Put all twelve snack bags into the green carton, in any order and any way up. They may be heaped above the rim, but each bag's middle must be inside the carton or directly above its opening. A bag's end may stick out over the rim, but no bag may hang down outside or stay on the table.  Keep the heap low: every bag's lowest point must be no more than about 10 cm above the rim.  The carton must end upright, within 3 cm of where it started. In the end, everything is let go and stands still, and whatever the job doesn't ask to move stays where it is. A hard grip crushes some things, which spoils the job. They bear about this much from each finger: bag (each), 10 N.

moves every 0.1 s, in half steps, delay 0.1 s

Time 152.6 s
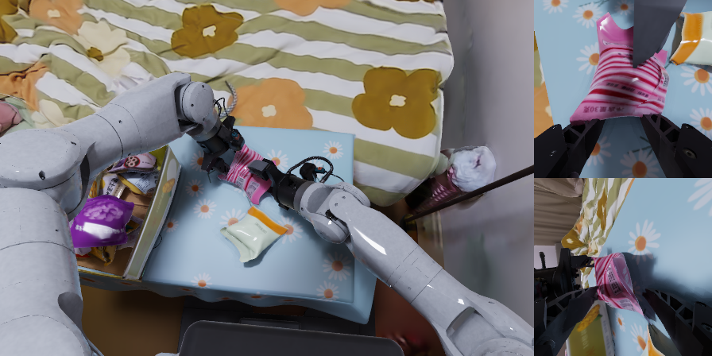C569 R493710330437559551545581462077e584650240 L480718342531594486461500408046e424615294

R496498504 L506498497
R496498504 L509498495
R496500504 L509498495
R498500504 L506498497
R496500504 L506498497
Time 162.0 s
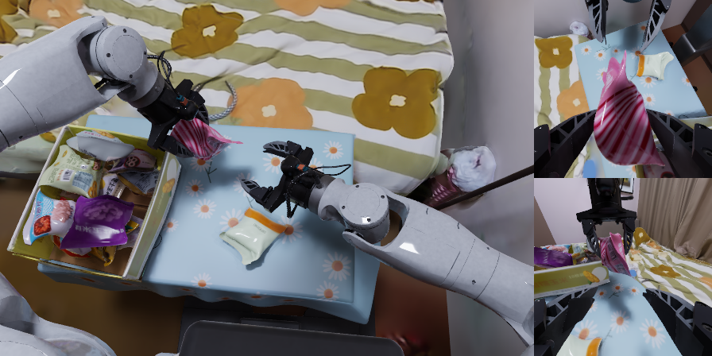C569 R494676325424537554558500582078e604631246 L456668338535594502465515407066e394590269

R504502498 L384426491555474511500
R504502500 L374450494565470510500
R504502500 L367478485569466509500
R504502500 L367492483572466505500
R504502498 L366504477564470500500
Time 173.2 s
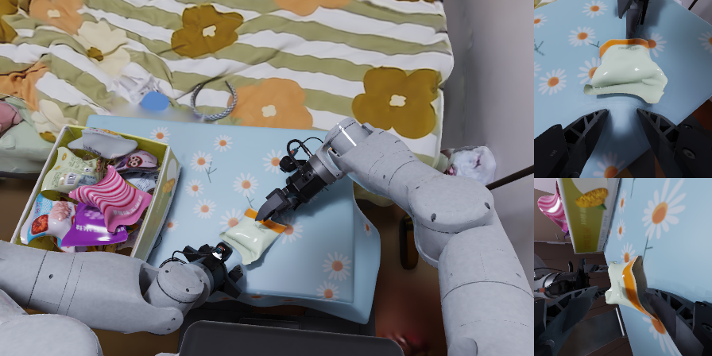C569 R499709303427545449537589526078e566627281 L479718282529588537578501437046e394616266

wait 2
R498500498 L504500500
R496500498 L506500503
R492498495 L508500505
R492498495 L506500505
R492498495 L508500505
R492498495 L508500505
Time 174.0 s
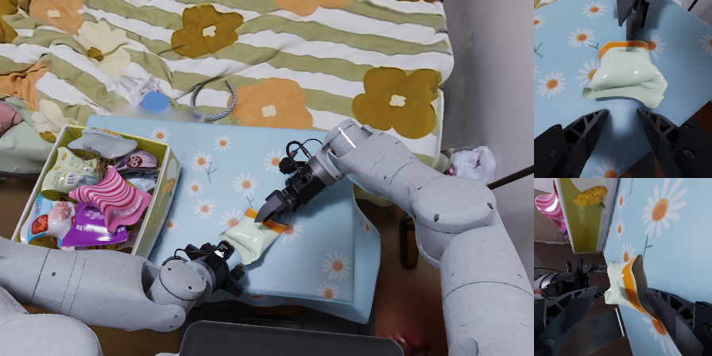C569 R498709302427546449538589526078e567627281 L480718283529588537578500437046e395617266

R492498495 L506500505
R492496497e493492507 L504500504
R492496497e493490507 L506500505
R495500493 L508498505
R489496493 L508498505
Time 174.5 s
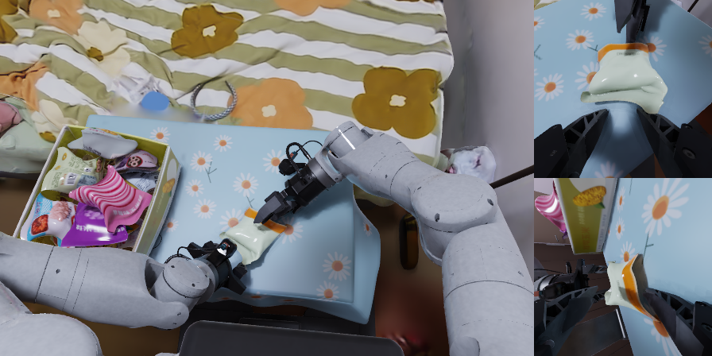C569 R497709301427545449538589525078e567626282 L481718284529588537578500437046e396618267

R488496495 L508500505
R490496499 L508500505
R492496499 L506500505
R492496497 L506500505500502498500
R492496497 L506500505
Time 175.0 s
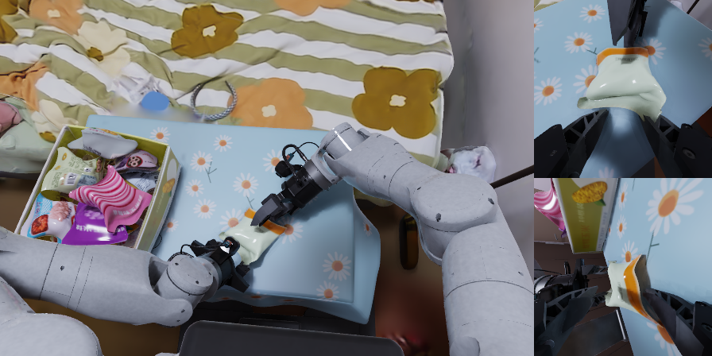C569 R496709300427546449538589526078e567626282 L483718285530588536577500437046e397618268

R492496497 L505498507
R490496495e493492507 L505498507
R490496495e493490507 L507498507
R493498491 L509498507
R487496493 L508500505
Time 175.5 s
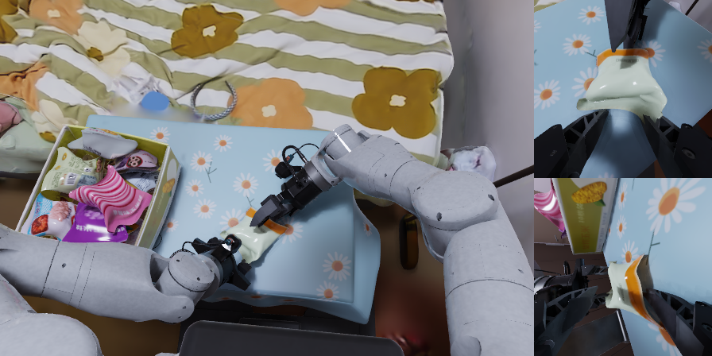C569 R496710299427546450538589525078e568625283 L484718286530588536577500436046e397618269

R487494493 L507498507
R486494495 L507498509
R486494495 L507498507
R486496495 L507500507
R487496493 L507500507
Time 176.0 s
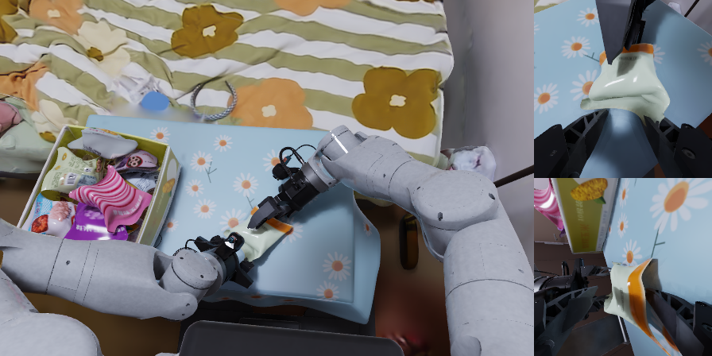C569 R494709299427546450538589526078e568625283 L485718287530588536577500436046e398619270

R487496493 L507498507
R489494493e491492507 L506498505
R492496497e491492507 L504498502
R496500498
R492496499
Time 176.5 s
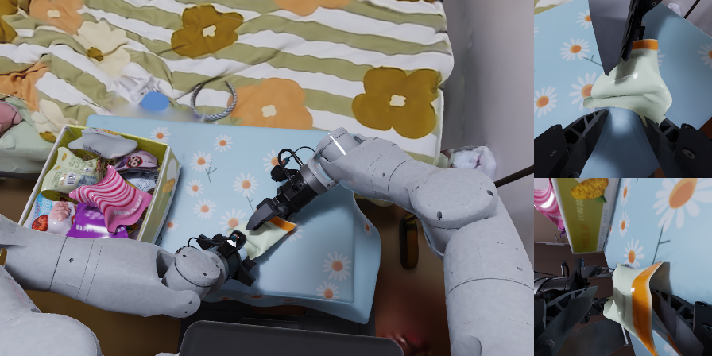C569 R493709298426545450538589525078e567624283 L486718288530588536577500436046e399619270

R494496499
R494496499
R494498499
R496498498
hold
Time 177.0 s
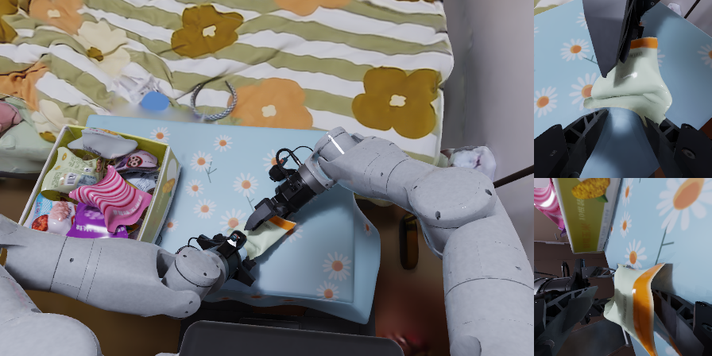C569 R493709298427545449537589526078e567624283 L486718288530588536577500436046e399619270

hold
hold
hold
R502500502500500500495
R502500502500500500495
R502502502500500500493
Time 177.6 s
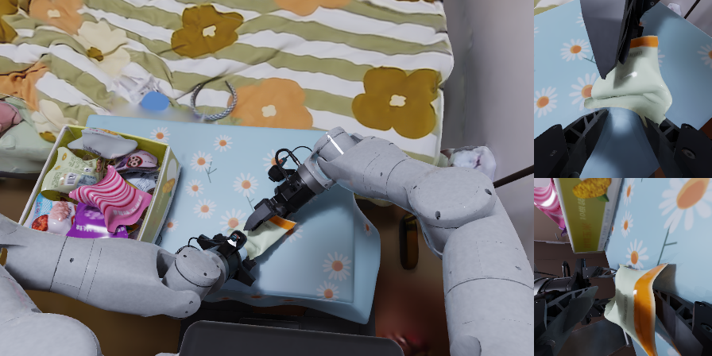C569 R493709298427545449537589526074e567624284 L486718288530588536577500436046e399619270

R500502500500500500493
R498502498500500500493
R496500498500498500493
R496498498500500500493
R498500498500500500493
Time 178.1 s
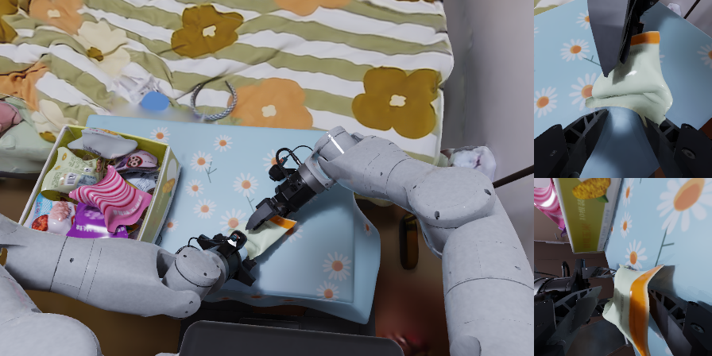C569 R492709297427545449537589526062e567624284 L486718288530588536577500436046e399619270

R500498500498500500493
R504500502500500500493
R502502500500500500493
R500500498500500500493
R500500498500500500493
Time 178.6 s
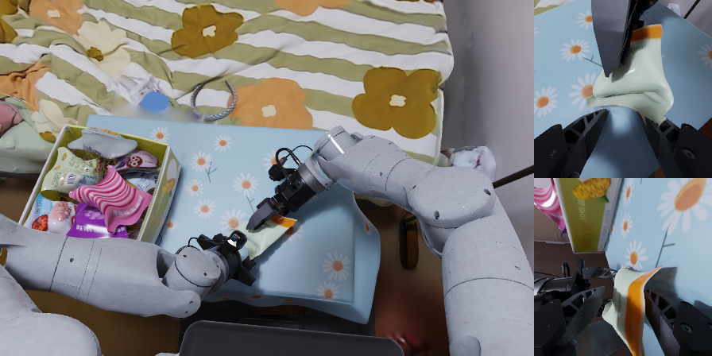C569 R493709298427545449537589526051e567624284 L486718288530588536577500436046e399619270

R500500500500500500493
R502500502500500500493
R502500502500500500493
R500502500500500500493
R500500500500500500493
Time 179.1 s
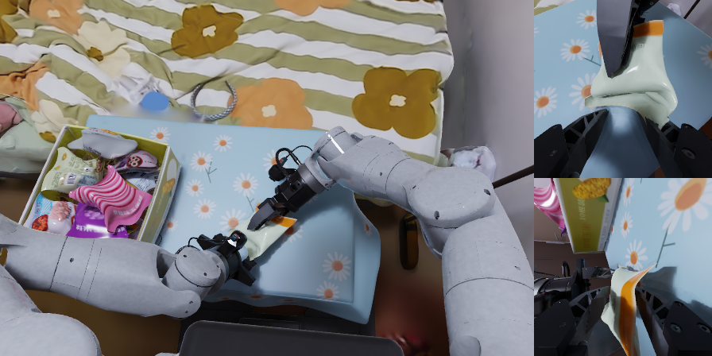C569 R493709298427545449537589526039e567624284 L486718288530588536577500436046e399619270

R498500498500500500493
R498500498500500500493
R500498500500500500493
R500498502500500500494
hold
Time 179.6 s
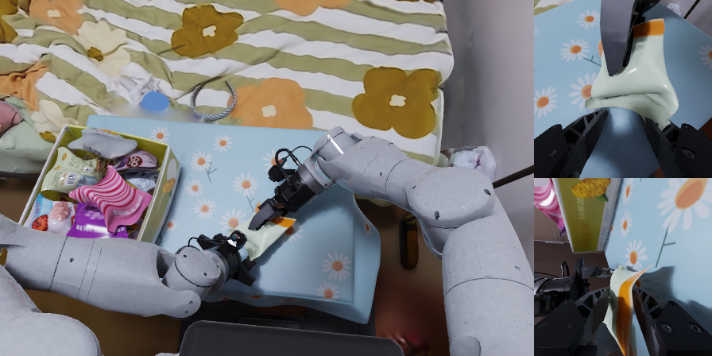C569 R492709297427545449537589526032e567624284 L486718288530588536577500436046e399619270

hold
hold
R500500502500500500507
hold
hold
hold
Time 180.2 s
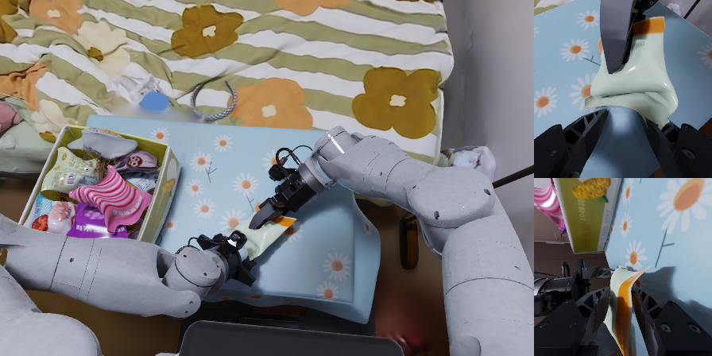C569 R493709298427545449537589526031e566624284 L486718288530588536577500436046e398619270

hold
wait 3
L489478489500500500534
L478454476500500500534
L465420491500500500522
L453396511500500500505
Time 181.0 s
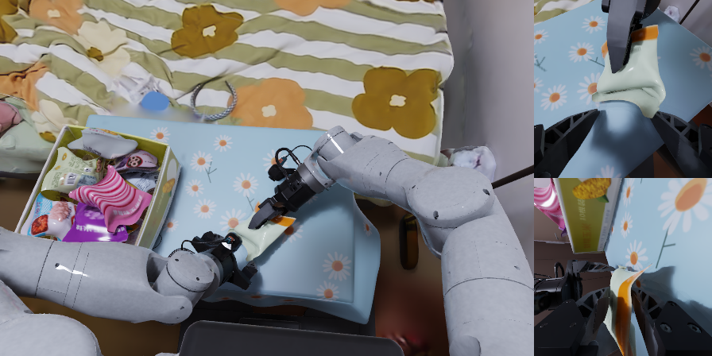C569 R492709298427545449537589526031e567624284 L480706286530589536577500436078e392611264

L455386568
L461386609
R498470500 L458384619506502501500
R496438500 L454388602508504501500
R460406520502508500500 L451402594511512507500
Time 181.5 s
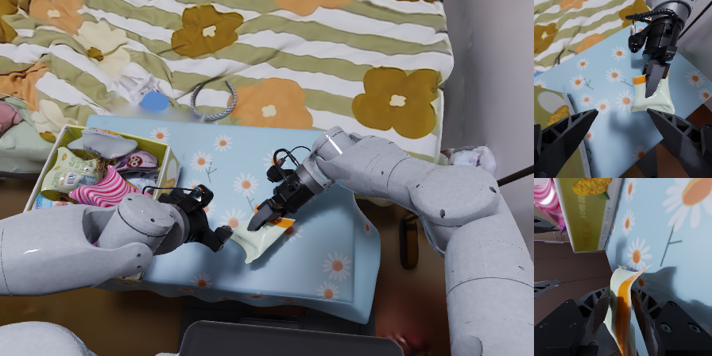C569 R490702297427546449539589525031e569619285 L469680307530589535574501433078e384596254

R422398533504516496500e526440519 L445414591513518513500
R396390532504516498500e506446521 L444430605514526519500
R396394532504516496500 L442440619516532524500
R390394534504516498500 L445448627516536524500
R384394531504514500500 L445452629514536525500
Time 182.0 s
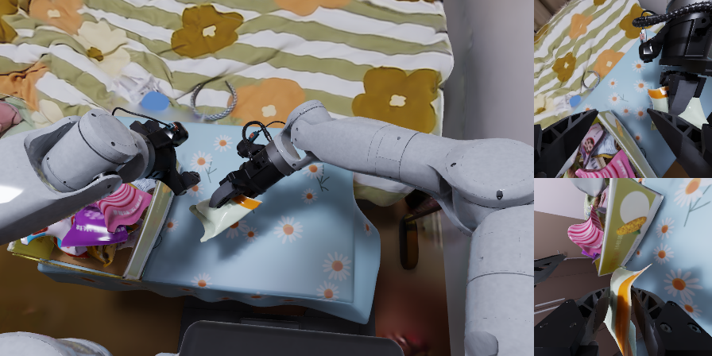C569 R468680305422550462546587519031e570609289 L457665331525589537552520417078e384590255

R380402533504518500500 L443454629512536525500
R376410532504520498500 L445454629512538525500
R368432533504524500500 L442456625511536527500e534454564
R360450537504530502500 L444458621512534525500e540452564
R358476538502534502500e412542493 L451466596508526521500
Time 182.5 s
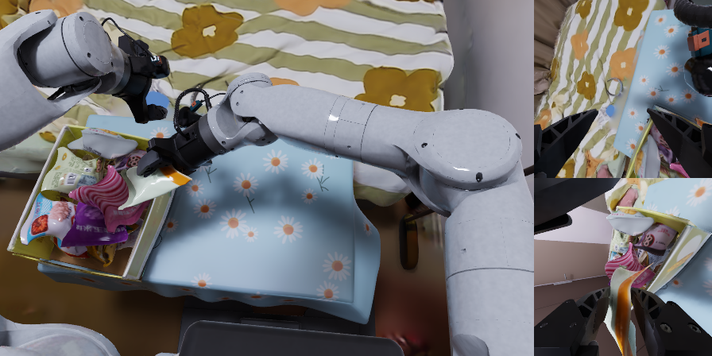C569 R432662317416552485551585509031e552605292 L444653365517590540509539408078e391584270

R354488536502534504500e399564480 L461476571504516517500
R371510528497534512500 L481490534501508508500
R389528521497530512500 L491498511
R443554512497516506500 L496504500
R480564498e465546470
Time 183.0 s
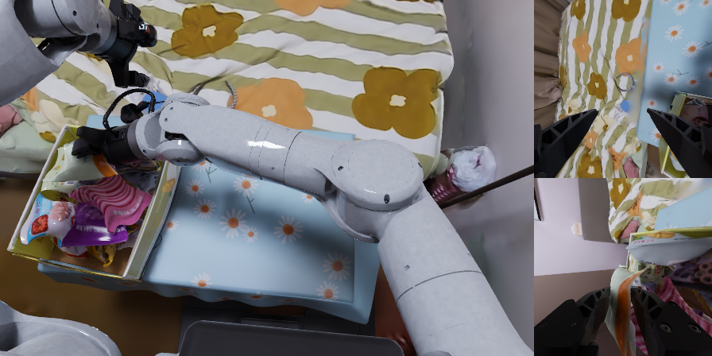C569 R407668323412547505547588499031e534615288 L440651372515590540502540409078e395580276

R504546504e490534481 L500504498
R498510498 L498504498
R496496498
R498496500
R498496500
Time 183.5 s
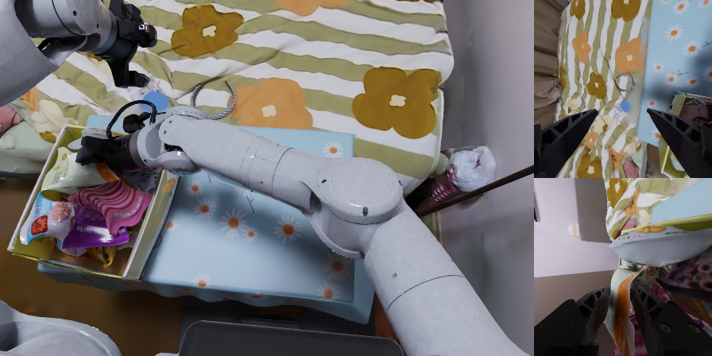C569 R407672323412547505547588498031e531619285 L440651372515591540502540408078e395580276

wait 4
R500502500
R500506500
R500508500
R502510500
R502512500
R502512500498502498500
R502512498
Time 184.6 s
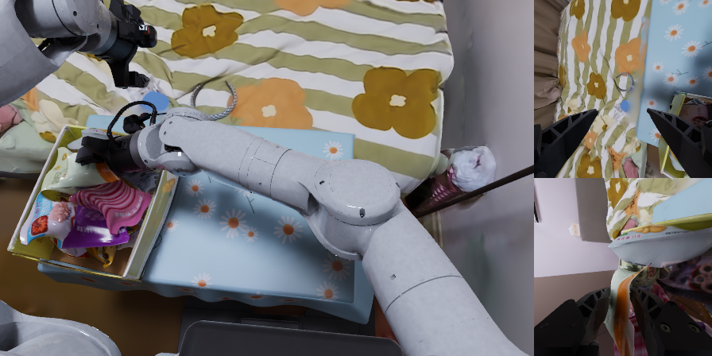C569 R407673323412547505547588497031e530619284 L440651372515591540502540408078e395580276

R500512498
R500512500
R500500500
R500500500
hold
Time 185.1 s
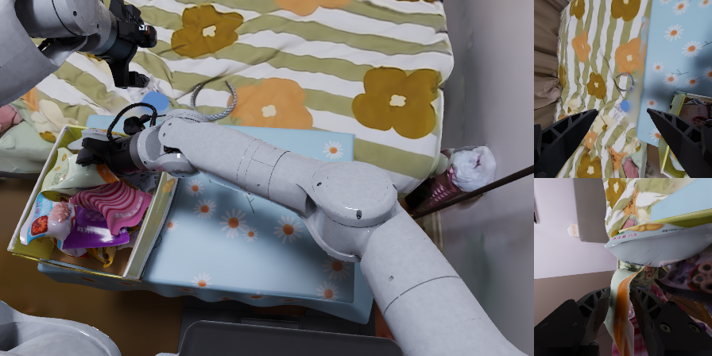C569 R406674323412547505547588497031e529620284 L440651372515591540502540408078e395580276

hold
hold
R502502502500500502525
R502500502500500502525
R502504500500500500515
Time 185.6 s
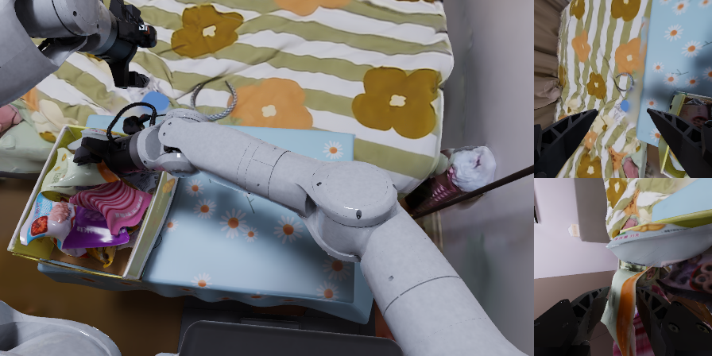C569 R406674323411546505546589497053e530620284 L440651372515591540502540408078e395580276

hold
hold
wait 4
R514496501
R526490501
R542482502
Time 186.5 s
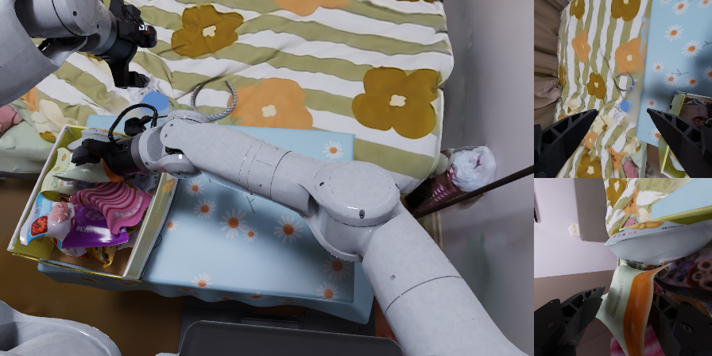C569 R409674322412547505546589497054e534619285 L440651372515591540502540408078e395580276

R552474501
R574452501
R592432501
R580404504e602488508
R560386502e578488502
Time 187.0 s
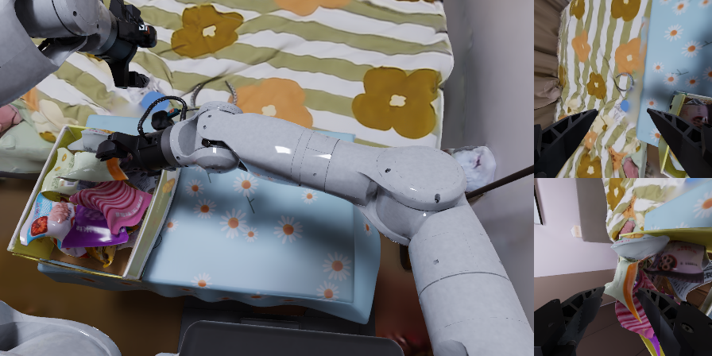C569 R427662322412548505548588496054e553617289 L440651372515591540502540408078e395580276

R534396499
R526424503
R514460503
R506482505
R502496502e500508498
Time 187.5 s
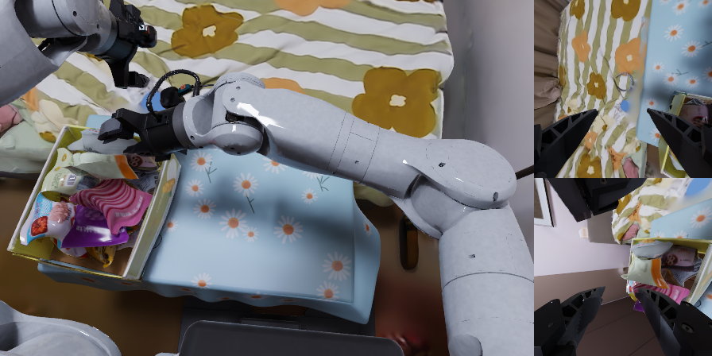C569 R432647321412546505546589497054e562614289 L440651372515591540502540408078e395580276

R502496502e500508498
hold
hold
hold
hold
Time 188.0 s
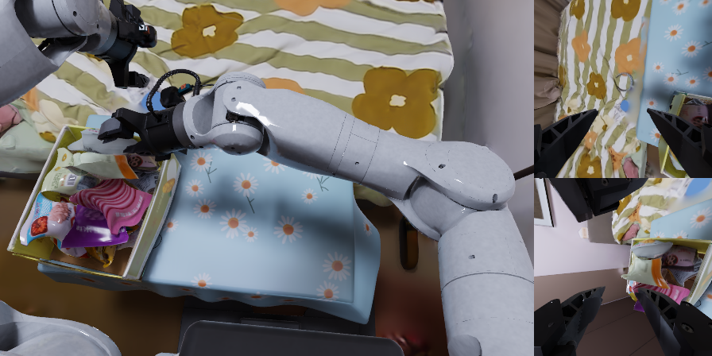C569 R432646321411546505546589497054e562615289 L440651372515591540502540408078e395580276

hold
hold
hold
hold
hold
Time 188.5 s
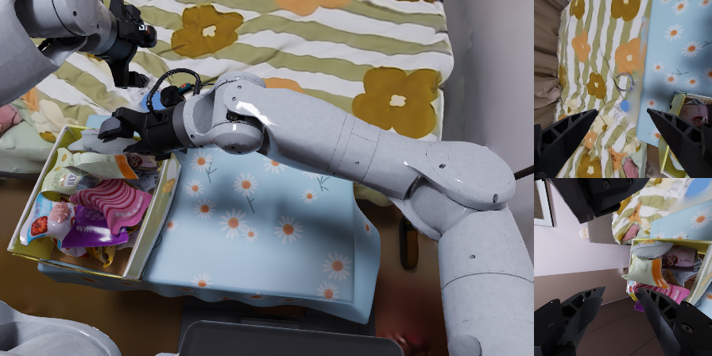C569 R432646322411546505546589497054e562615289 L440651372515591540502540408078e395580276

hold
hold
hold
hold
hold
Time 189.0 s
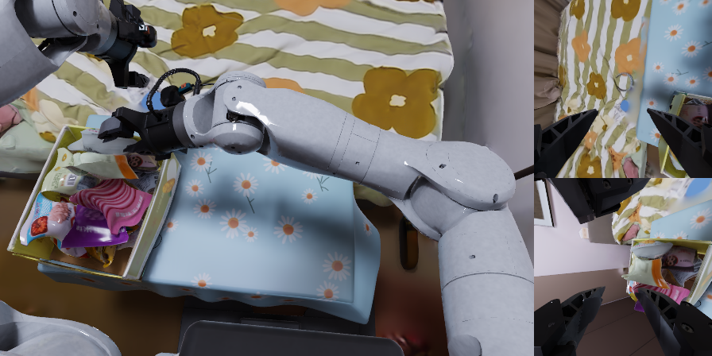C569 R432646322411546505546589497054e562615289 L440651372515591540502540408078e395580276

done
